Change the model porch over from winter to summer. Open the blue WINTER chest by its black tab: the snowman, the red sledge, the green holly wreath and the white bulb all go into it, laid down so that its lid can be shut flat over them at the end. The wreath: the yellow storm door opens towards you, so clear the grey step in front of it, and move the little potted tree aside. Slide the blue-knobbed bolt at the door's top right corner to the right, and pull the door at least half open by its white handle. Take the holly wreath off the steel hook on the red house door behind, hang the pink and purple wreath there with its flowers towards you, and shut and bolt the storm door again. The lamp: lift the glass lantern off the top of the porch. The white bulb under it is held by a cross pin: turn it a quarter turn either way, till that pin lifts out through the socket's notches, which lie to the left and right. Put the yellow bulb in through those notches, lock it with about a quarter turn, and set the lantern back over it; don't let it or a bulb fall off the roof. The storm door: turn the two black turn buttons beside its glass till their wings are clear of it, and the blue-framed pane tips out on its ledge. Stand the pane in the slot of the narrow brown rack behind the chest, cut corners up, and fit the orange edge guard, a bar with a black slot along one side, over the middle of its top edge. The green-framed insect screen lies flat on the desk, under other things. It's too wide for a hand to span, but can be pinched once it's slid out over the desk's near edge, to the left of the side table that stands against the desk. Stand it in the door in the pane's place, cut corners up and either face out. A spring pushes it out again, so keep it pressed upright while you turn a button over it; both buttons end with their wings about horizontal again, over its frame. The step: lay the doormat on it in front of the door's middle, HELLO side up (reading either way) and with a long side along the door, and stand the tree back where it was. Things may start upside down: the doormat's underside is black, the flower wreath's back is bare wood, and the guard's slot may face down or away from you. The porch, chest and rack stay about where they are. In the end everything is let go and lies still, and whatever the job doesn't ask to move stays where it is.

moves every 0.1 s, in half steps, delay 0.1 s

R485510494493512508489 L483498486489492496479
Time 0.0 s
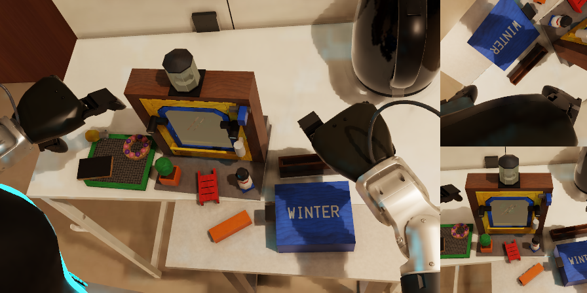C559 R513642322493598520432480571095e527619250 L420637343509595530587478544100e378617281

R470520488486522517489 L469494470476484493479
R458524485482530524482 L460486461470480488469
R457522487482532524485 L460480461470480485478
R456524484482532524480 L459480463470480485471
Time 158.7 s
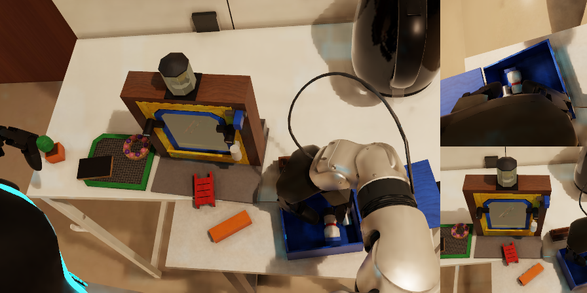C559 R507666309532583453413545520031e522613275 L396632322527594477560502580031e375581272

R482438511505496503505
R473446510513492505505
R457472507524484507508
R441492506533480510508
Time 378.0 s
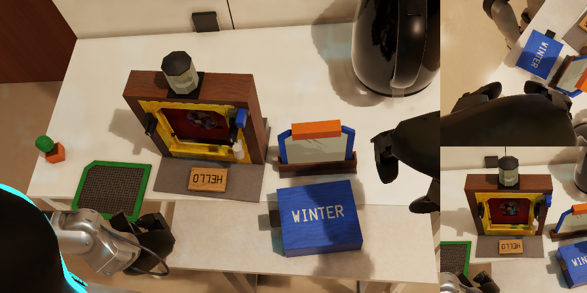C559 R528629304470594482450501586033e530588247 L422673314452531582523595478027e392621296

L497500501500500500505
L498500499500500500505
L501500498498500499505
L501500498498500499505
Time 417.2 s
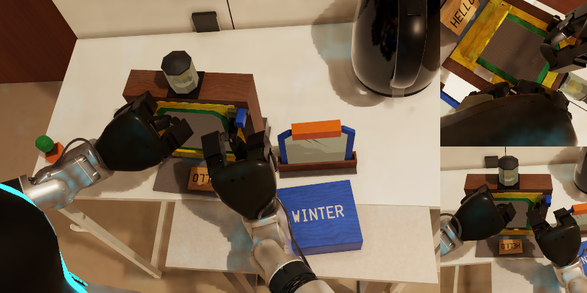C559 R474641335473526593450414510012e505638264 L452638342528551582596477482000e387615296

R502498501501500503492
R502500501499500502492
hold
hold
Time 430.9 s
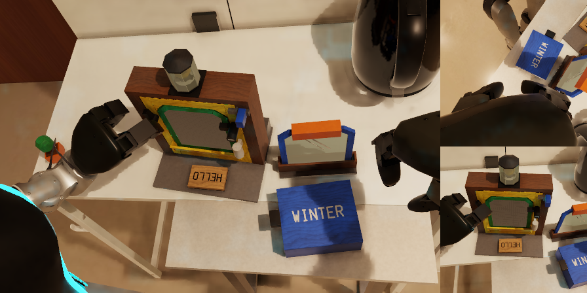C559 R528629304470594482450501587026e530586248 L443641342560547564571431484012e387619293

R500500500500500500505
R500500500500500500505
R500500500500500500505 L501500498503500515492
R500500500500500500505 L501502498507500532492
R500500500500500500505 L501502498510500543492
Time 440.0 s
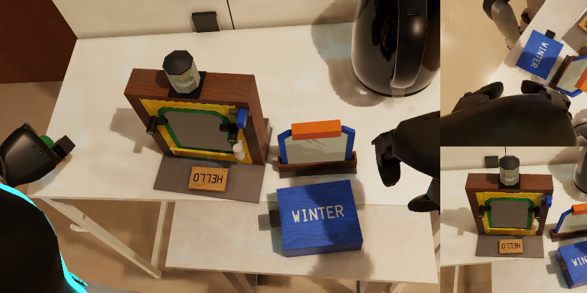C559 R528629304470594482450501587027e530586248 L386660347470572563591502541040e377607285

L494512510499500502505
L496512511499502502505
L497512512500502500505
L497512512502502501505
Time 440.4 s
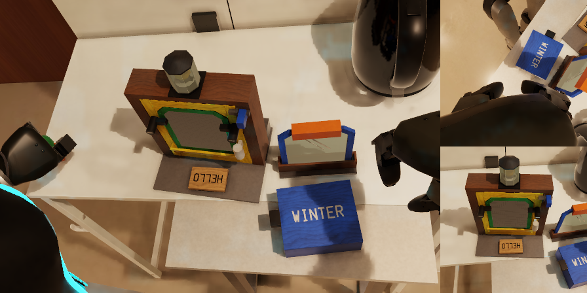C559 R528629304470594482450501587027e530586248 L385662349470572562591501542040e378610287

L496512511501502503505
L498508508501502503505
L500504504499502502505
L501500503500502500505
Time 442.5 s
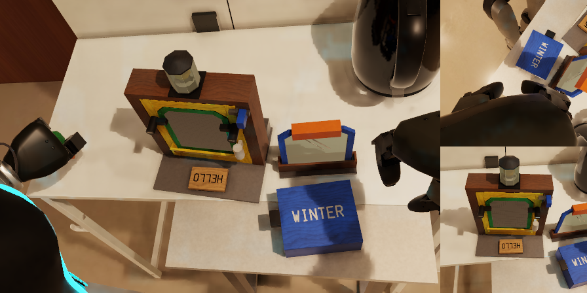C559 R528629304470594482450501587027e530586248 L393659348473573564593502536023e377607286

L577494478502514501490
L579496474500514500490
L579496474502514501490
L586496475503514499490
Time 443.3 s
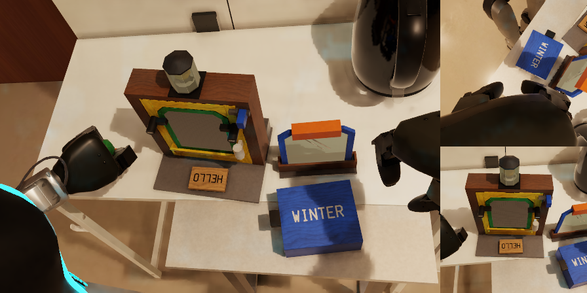C559 R528629304470594482450501587027e530586248 L420658339483572567598504521023e379609288

L586494475503516499490
L575494478503514499490
L567494481501512498490
L559494481501512498490
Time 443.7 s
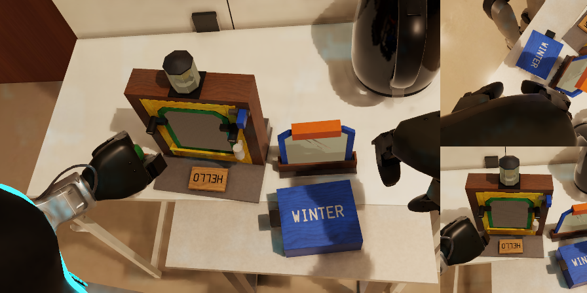C559 R528629304470594482450501587027e530586248 L433658336487572568599504514023e382613291

L554494483502510497490
L536494486503508499490
L529498489503508499490
L528502491502508497490
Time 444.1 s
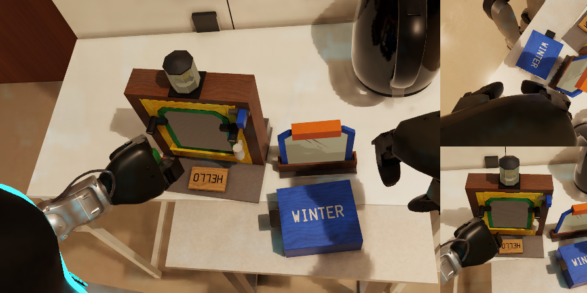C559 R528629304470594482450501587027e530586248 L439658334489572569599504511023e385616292

L530504492502506497490e511522497
L519502495
L513502498
L509504501
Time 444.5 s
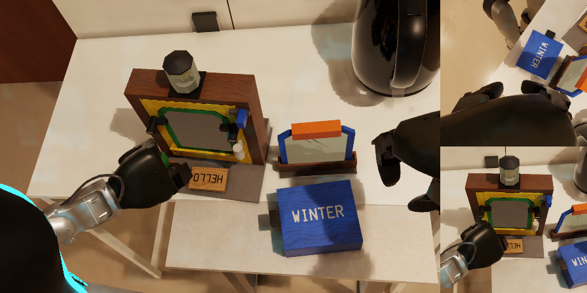C559 R528629304470594482450501587027e530586248 L442660333491572569600504509023e386618292

L508510498
L508512498
L508508498
L509502496
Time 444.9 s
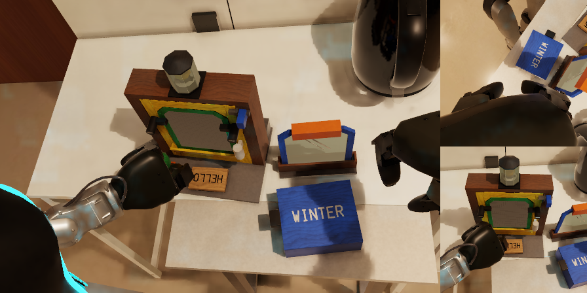C559 R528629304470594482450501587027e530586248 L442662334491572569599504509023e387619292

L507498495
L508498493
L508498493
L510498494499504497527
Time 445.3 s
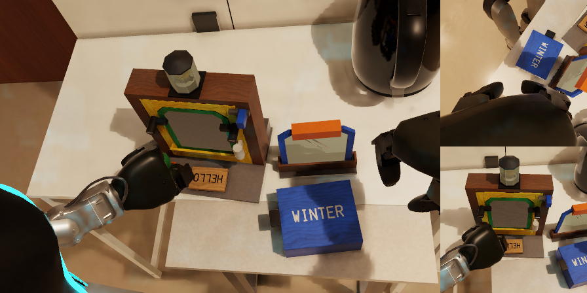C559 R528629304470594482450501587027e530586248 L442663333491572569599504509023e387620292

L507498495499504497527
L506498497501502498518
L504498498500502500514
L500498500500500500510
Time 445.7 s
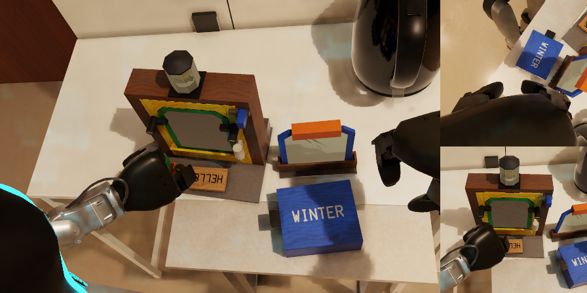C559 R528629304470594482450501587027e530586248 L443662333493572569600503508035e387620292

L500500500500500500508
L497500501500500500507
L497500501500500500506
L499500502500500500505
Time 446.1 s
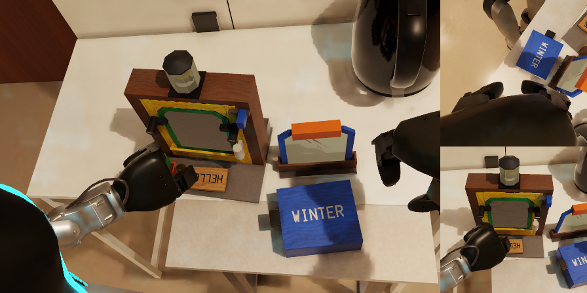C559 R528629304470594482450501587027e530586248 L443662333493572570600503507038e387620292

L499500502500500500505
L499500502500500500505
L499500502500500500505
L499500502500498500505
L500500500500498500505
L499480481500498500505
L501460462498498499505
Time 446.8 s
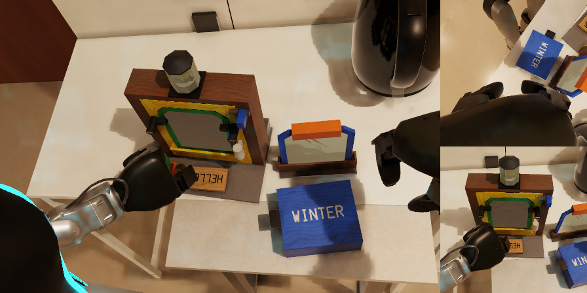C559 R528629304470594482450501587027e530586248 L442662332491572569600504509038e386619291

L492446461491494492506
L482444471480486486506
L469450482469478482509
L468454484466474478508
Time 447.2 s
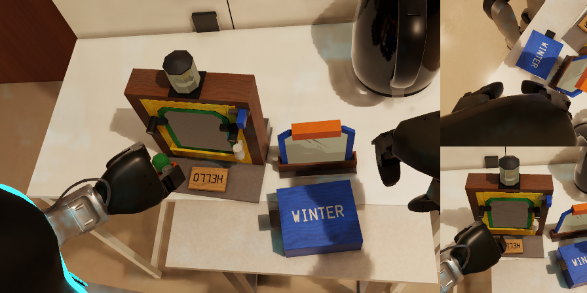C559 R528629304470594482450501587027e530586248 L438652328490578562599500516039e381612289

L463462484465474477510
L462464485465474477509
L460466489465474477511
L460468489465474477510
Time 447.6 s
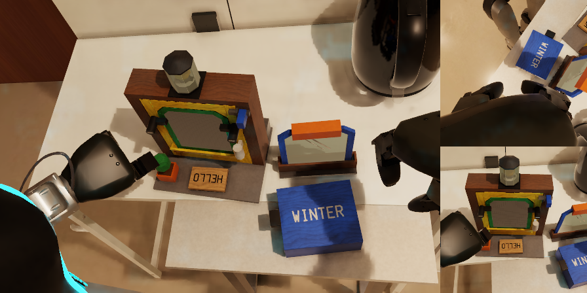C559 R528629304470594482450501587027e530586248 L430645326491590543594493533043e376602285

L458472485465476477511
L458472485465476477510
L455474486465476477511
L454476487463474476510
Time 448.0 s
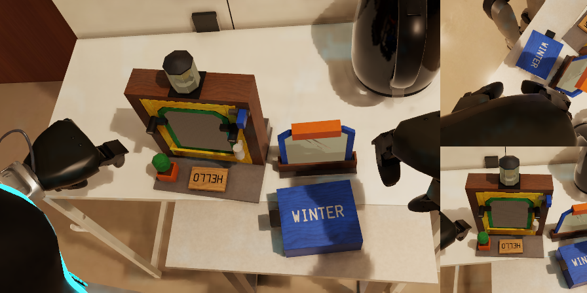C559 R528629304470594482450501587027e530586248 L422639324497597523587491549049e374590280

L449478489463474476511
L448480491466474476509
L445482491466472476508
L440484491465472477507
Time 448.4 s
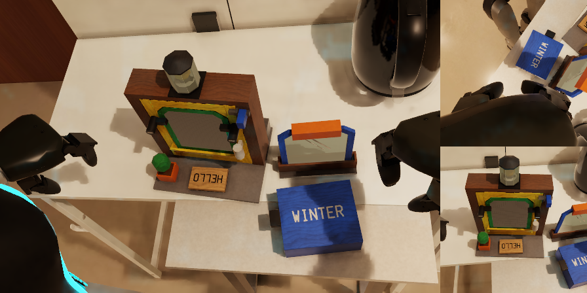C559 R528629304470594482450501587027e530586248 L413635323508600503578492563054e375581275

L457492494476480486506
L461494496479482488506
L460496498479482488506
L453494498479480488506
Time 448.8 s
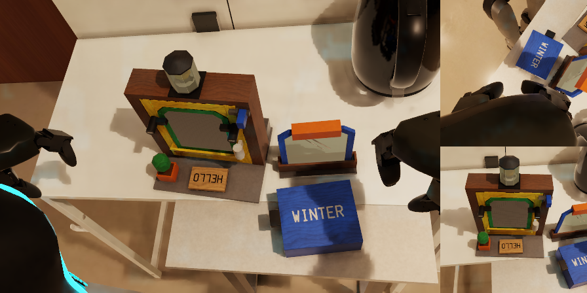C559 R528629304470594482450501587027e530586248 L406633322517598490570495571055e376578273

L463494500484486491505
L468496500488488493505
L471498502489488496505
L471500502489488496505
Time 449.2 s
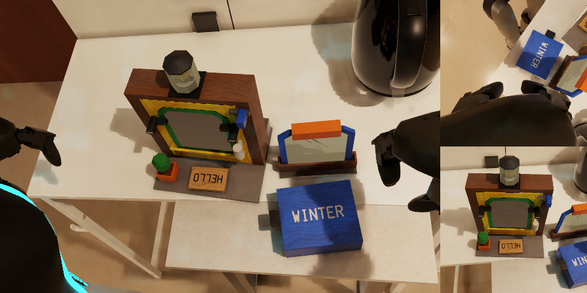C559 R528629304470594482450501587027e530586248 L401632322522596483565499576055e376578273

L474500501490488494505
L474500501490488494505
L474500501490490494505
L478500501493490496505
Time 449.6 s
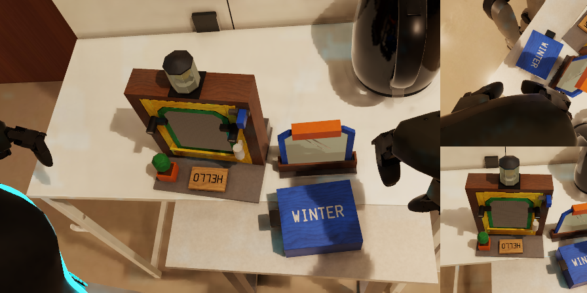C559 R528629304470594482450501587027e530586248 L398632322526594479562501578055e376578273

L483500502497492498505
L488500500498494499505
L487500502497494501505
L489500503497494501505
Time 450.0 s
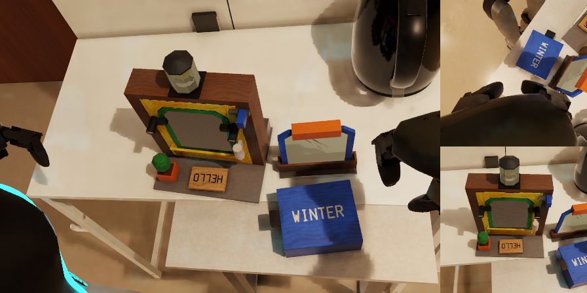C559 R528629304470594482450501587027e530586248 L398632321528593478562501579055e376579273

L489500503499496502505
L492500502500496500505
L495500501500498500505
L497500501500498500505
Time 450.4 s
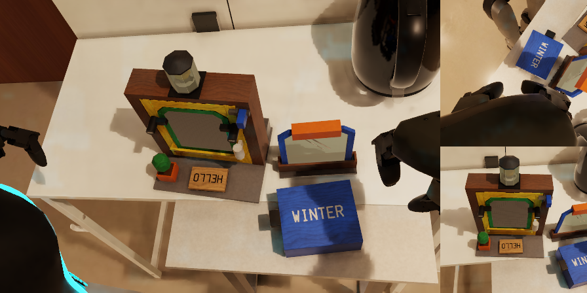C559 R528629304470594482450501587027e530586248 L397632322528593478560502580055e376579273

L500500500500500500505
L500500500500500500505
L500500500500500500505
L500500500500500500505
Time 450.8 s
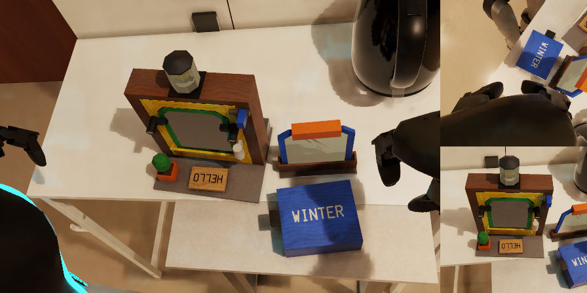C559 R528629304470594482450501587027e530586248 L396632322528593478560501580055e376579273

L500500500500500500505
L500500500500500500505
L500500500500500500505
L500500500500500500505
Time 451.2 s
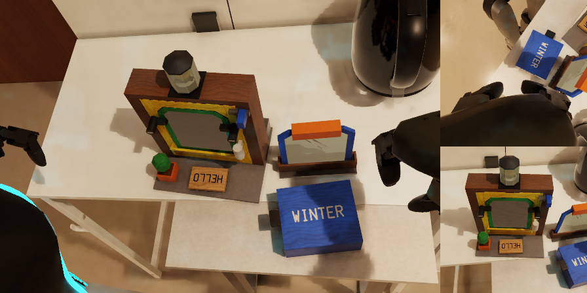C559 R528629304470594482450501587027e530586248 L396632322528593478560501580055e376579273

L500500500500500500505
L500500500500500500505
L500500500500500500505
L500500500500500500505
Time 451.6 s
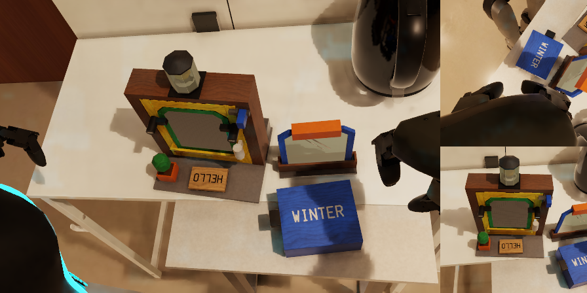C559 R528629304470594482450501587027e530586248 L396632322528593478560501580055e376579273

L500500500500500500505
done
